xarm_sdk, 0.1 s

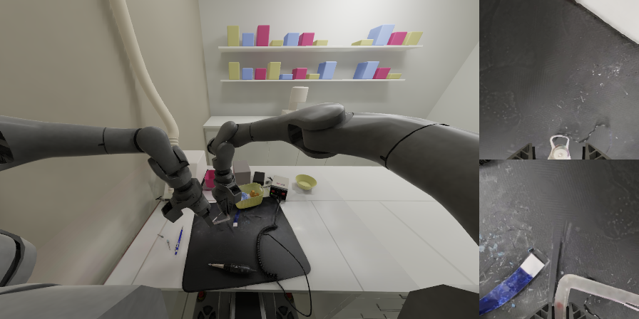R 307 90 107, 0 0 -100, -62 78 -1, 8. L 246 162 129, 15 -18 -97, 76 65 0, 34. Base. Camera -118 26 646, 86 0 -50, 0 -100 0
right.set_servo_cartesian([307.5, 90.3, 106.9, -179.7, 0.0, -141.6])
right.set_gripper_position(60)
left.set_servo_cartesian([245.6, 161.9, 129.2, -179.9, 13.7, 130.7])
left.set_gripper_position(241)
base.move(0.0, 0.0, 0.0)

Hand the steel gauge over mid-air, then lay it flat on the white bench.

right.set_servo_cartesian([307.3, 90.4, 106.9, -179.7, 0.0, -141.5])
right.set_gripper_position(0)
left.set_servo_cartesian([248.7, 160.3, 120.4, -180.2, 14.2, 130.5])
left.set_gripper_position(257)
base.move(-0.3, 0.2, 0.0)
